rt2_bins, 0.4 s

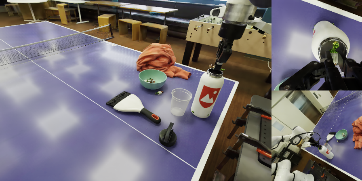R 385 -43 254, 0 0 -100, -30 95 0, 17. Camera 328 588 506, 48 -65 -58, -79 -61 2

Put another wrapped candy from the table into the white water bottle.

0 128 128 128 128 128 128 254
